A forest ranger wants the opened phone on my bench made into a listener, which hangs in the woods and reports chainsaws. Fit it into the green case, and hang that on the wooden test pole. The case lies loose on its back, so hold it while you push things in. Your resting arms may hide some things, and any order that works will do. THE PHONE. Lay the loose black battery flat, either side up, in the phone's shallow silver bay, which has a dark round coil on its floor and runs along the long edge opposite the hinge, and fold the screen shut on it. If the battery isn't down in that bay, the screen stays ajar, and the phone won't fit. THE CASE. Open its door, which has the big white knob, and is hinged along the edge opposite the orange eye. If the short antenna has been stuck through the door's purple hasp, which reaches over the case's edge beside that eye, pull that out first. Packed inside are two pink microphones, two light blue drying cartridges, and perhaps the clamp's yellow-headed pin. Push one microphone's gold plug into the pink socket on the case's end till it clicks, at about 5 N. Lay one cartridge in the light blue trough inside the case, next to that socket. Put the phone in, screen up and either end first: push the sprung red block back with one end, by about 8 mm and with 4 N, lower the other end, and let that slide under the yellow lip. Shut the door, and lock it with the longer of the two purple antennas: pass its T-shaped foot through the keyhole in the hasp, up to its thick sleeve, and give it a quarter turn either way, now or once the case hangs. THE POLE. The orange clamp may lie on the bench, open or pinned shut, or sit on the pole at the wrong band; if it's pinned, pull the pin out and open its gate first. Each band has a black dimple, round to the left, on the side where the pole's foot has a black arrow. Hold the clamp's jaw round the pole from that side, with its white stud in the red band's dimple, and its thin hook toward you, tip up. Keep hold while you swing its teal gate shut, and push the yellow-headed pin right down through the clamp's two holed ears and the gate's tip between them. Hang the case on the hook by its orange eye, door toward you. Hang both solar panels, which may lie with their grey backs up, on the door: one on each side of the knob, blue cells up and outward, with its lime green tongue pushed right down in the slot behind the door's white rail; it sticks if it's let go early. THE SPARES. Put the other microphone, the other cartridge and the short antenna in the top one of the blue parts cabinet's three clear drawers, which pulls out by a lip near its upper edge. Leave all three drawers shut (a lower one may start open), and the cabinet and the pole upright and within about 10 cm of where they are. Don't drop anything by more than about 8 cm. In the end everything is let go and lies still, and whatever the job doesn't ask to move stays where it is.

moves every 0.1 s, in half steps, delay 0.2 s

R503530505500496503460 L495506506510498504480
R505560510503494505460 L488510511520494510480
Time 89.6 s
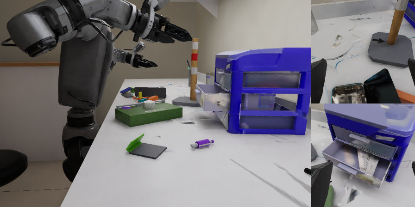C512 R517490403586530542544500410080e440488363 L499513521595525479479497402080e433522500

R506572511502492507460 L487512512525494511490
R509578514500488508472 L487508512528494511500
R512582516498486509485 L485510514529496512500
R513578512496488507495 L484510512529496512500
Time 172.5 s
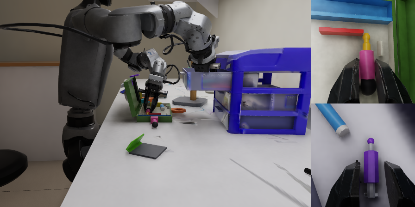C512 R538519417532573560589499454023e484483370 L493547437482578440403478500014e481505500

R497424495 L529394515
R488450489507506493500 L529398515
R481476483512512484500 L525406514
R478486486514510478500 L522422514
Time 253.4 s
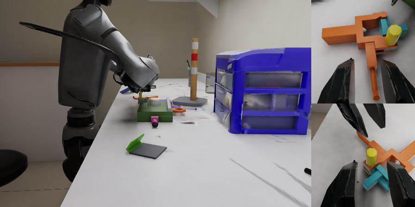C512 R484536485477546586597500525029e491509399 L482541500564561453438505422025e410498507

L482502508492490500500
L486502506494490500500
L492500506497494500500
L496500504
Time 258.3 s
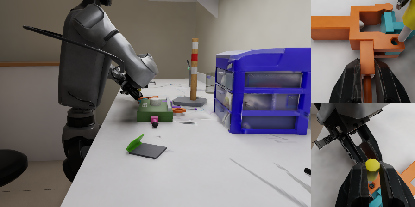C512 R482534492480546587597498523012e491510406 L484549497567558454443500418012e412504504

R506498500
R506498500
R504498501
hold
hold
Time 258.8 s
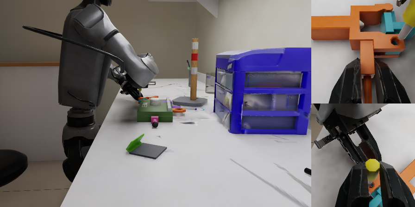C512 R482533492481546587597498523012e491510406 L484549497567558454443500418012e412504504

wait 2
R496504480497500500490
R492508461
R490520467
R489532485
R495532493
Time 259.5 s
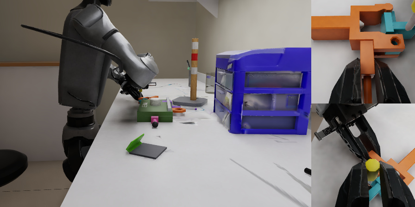C512 R483535487482547586598499521012e491510403 L484549497567558454443500418012e412504504

R504532487
R504518477
R507510468
R509504465
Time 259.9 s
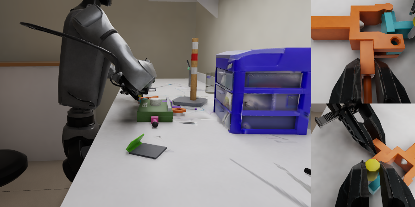C512 R483539485480546586597500522012e489511399 L484549497567558454443500418012e412504504

R511500470
R517498475
R521496479
R527498484
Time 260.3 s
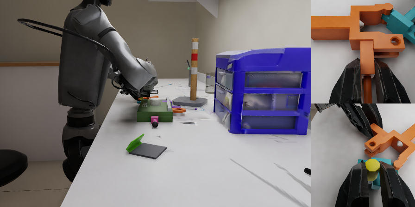C512 R485540479481547586598499522012e489510394 L484549497567558454443500418012e412504504

R532500485
R534500492
R532500497
R520500499
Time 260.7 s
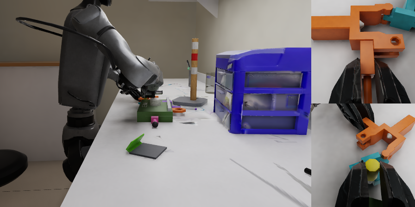C512 R489540477480547586597500523012e489508392 L484549497567558454443500418012e412504504

R510498498
R501482496
R500468494
R497452495499500499490
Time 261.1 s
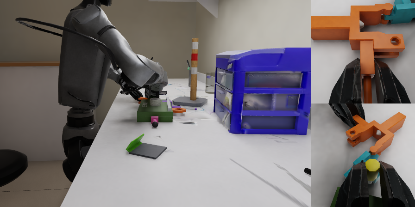C512 R493540476481547586597499522012e491507392 L484549497567558454443500418012e412504504

R496444499
R496460499
R497482497
hold
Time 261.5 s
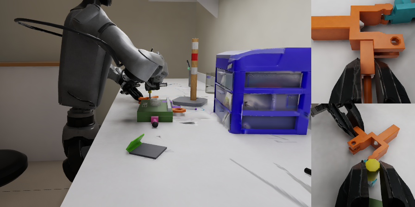C512 R493531476481547586597498523012e492504391 L484549497567558454443500418012e412504504

hold
hold
hold
hold
hold
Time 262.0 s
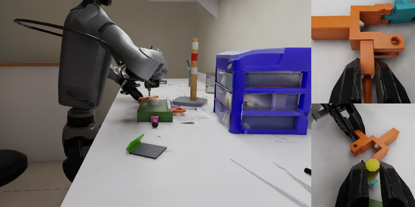C512 R493531476481547586597498522012e493503391 L484549497567558454443500418012e412504504

hold
R521480500500504503490
R545462500499510507490
R562448502499514507490
R547464502499512507490
R561452495499516507490 L505474510
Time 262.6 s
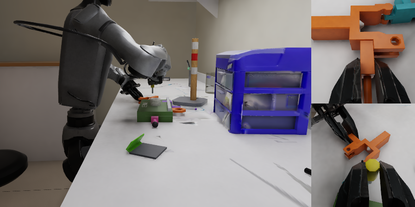C512 R497527476483547587598500519012e495501391 L484549497567558454443500418012e412504505

R582434490499520507490 L511446521
R587426489500522506490 L535438533500496497490
R577436488500522506490 L560436535498496490490
R569444486502522504490 L572446537499496489490
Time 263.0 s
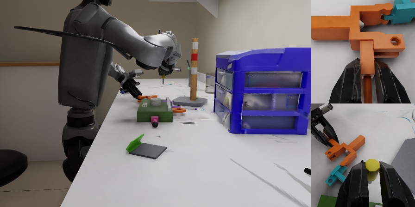C512 R509517475490547587599503510012e498495392 L483547500565562455444498417012e412502507

R549460490500516503490 L551462530500496492490
R549458490501516501490 L550466531498496493490
R556450488501518499490 L557460535500496492490
R566438486501522499490 L570454541501496490490
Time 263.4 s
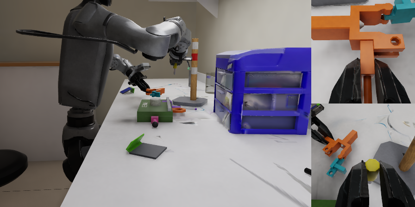C512 R519508473498547588600505499012e500490393 L492541505566561456446498416012e419502512

R549456490500518500490 L550466528500496492490
R549456490501518499490 L548466530498496493490
R553448488501520496490 L556460534500496492490
R562434488501524496490 L569450540501496490490
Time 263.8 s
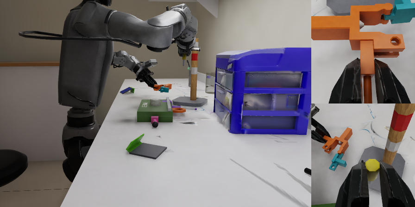C512 R527500472507547588599504490012e502484394 L500537511568561458449499414012e427502517

R548452489501518499490 L550462528500496492490
R546452490503518497490 L548464530498496493490
R549444493502520494490 L557458532500496492490
R556430494501524493490 L570448541501496490490
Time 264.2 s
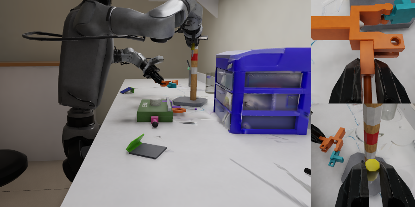C512 R536491470518547586598502479012e504478397 L509533517568561460451498413012e436500520

R542450495501518496490 L550460531501498493490
R527478494499512499490 L549462535502496494490
R512494495 L556456539504496493490
R508494497 L569446546504494490490
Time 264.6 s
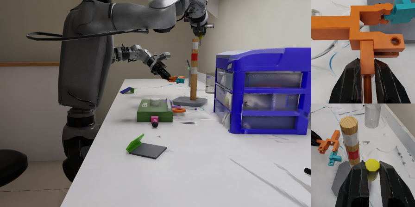C512 R542482470527546585595500470012e504473399 L518529523569561461453497412012e446498522

R507494498 L567444536504494493490
R507492498 L566440522504496493490
R507492498 L553448510502498494490
R506496500 L543446490502498494490
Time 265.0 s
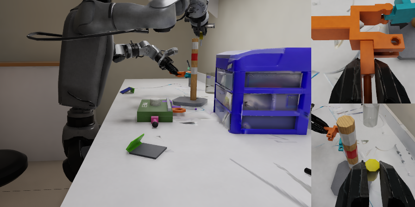C512 R542482470528546584595499469012e504473399 L530521528572559465457499410012e456495521

R503498500 L541436469502498494490
L534440468502502491490
L529440464502502489490
L526442462502502489490
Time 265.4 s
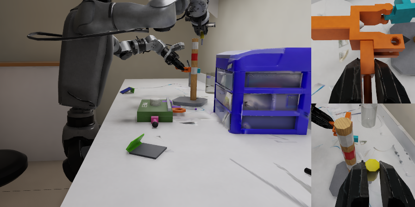C512 R543482470529546584595499468012e504472400 L534517526571561466458498409012e463492520

L529434456504504487490
L524440467502504486490
L520448472501504487490
L518448473501504487490
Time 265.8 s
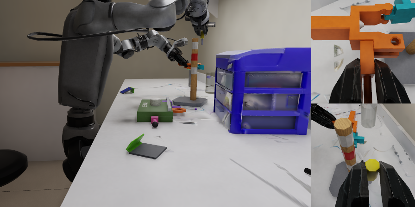C512 R543482470529546584595499468012e504472400 L537513521571562467459499409012e465491520

L520444472499506486490
L520448475499504486490
L518452476501504487490
L517452478502504486490
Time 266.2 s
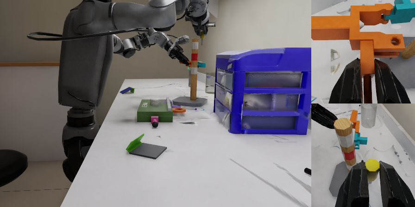C512 R543482470529546584595499468012e504472400 L538511518571563467459498409012e466490519

L519450479502504486490
L517448478501506484490
L516452482501506484490
L515458486501504487490
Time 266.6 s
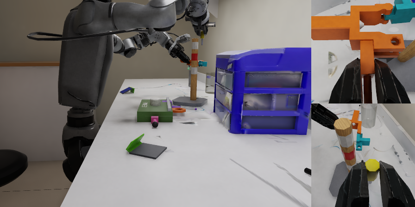C512 R543482470529546584595499468012e504472400 L539509515571563467459498409012e467490519

L515458489501504487490
L514458491502504486490
L514460494502504486490
L514460494501504484490
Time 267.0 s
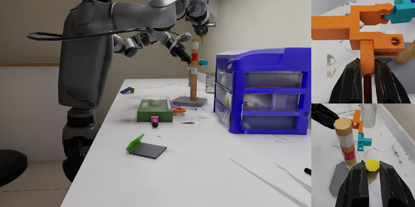C512 R543482470529546584595499468012e504472400 L539508514571563467459498409012e468490519

L510466495501504487490
L505480497500502492490
L503488497
L501492499
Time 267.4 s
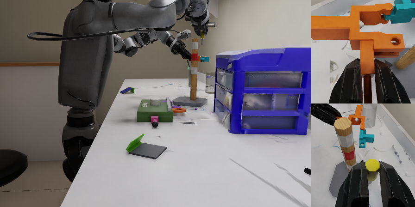C512 R543482470529546584595499468012e504472400 L541505514573559466458501409012e468489519

hold
hold
hold
hold
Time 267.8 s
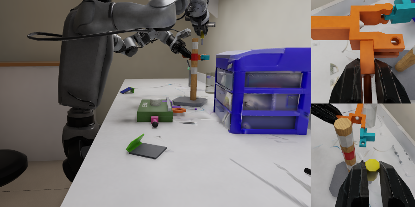C512 R543482470529546584595499468012e504472400 L541504513574558466457501410012e468489519

L494498486
L486498471
L479500463
L479504463
L484504467
L486504471
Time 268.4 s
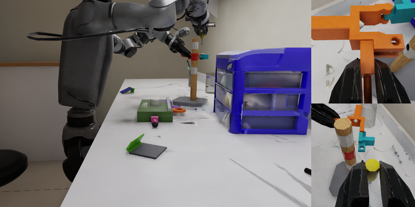C512 R543482470529546584595499468012e504472400 L539503509574558466457502410012e467490519

L489504477
L487506478
L488510481
L489510482
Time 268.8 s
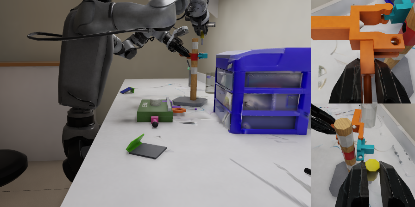C512 R543482470529546584595499468012e504472400 L536502504575557466457502410012e467492519

L491508484
L492508485
L491510486
L491510486
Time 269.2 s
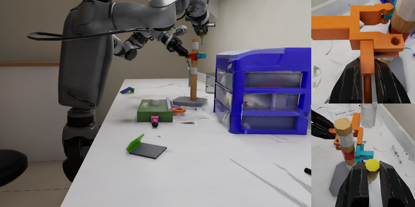C512 R543482470529546584595499468012e504472400 L535502501575557466457502410012e467494518

L491510486e495500503
L492510488e493498505
L494510489
L498510493
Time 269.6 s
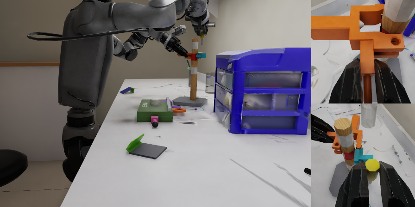C512 R543482470529546584595499468012e504472400 L533502499575557466458502409012e468494518

L497510500
L499510501
L499510501
L499510501
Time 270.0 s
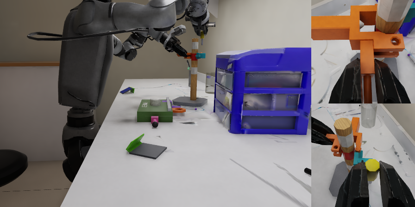C512 R543482470529546584595499468012e504472400 L533502498574557466457502410012e467494518

L499508501
L500506500
hold
hold
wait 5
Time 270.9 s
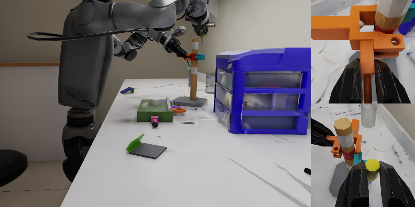C512 R543482470529546584595499468012e504472400 L533503498574558466457501410012e467494518

L497500497
L495500493
L494498489
L494494486
L494496486
L494496486e496494504
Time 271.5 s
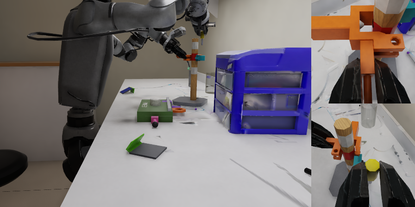C512 R543482470529546584595499468012e504472400 L532504497574559466458501409012e467495517

L494496486e495492506
L493496483
L494498489
L497496495
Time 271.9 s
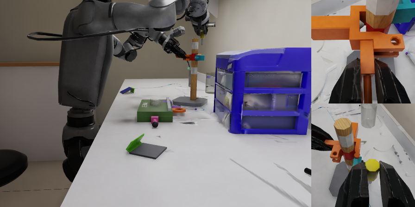C512 R543482470529546584595499468012e504472400 L532504495574558467458502409012e467495518

L497496495
L498496496
L498496496
L498496496
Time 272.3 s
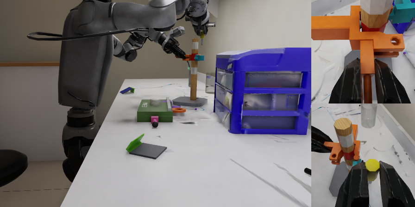C512 R543482470529546584595499468012e504472400 L531504494574558467458501409012e467495517

L498496496
L499496499
hold
hold
hold
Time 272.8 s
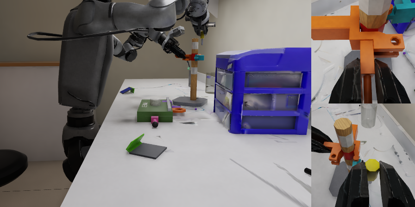C512 R543482470529546584595499468012e504473400 L531504494574558467458502409012e467495517

R507524517
R513546530
R513558528
R512556511
R500546503
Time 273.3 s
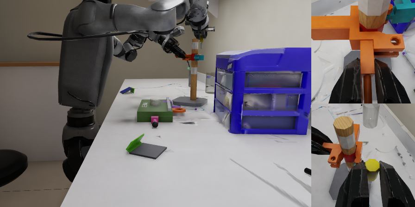C512 R544488474528546584595500469012e505476402 L531503494574558466458502409012e467495518

R492540503
R476524503
R463510505
R454500510
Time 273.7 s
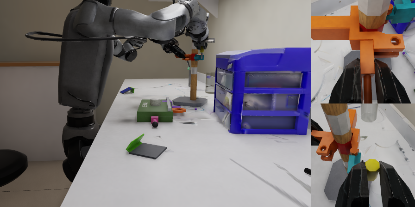C512 R544495474530547583595498467012e504481401 L531503494574558466458502409012e467495518

R455498514
R460498524
R462500531
R471502536
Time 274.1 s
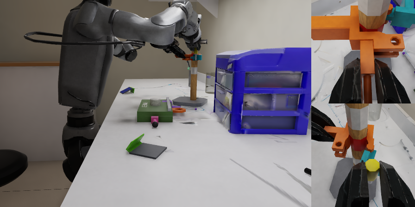C512 R538495476530546583594497467012e504483401 L531503494574558466458502409012e467495518

R477500538
R488500532
R497500524
R501504517
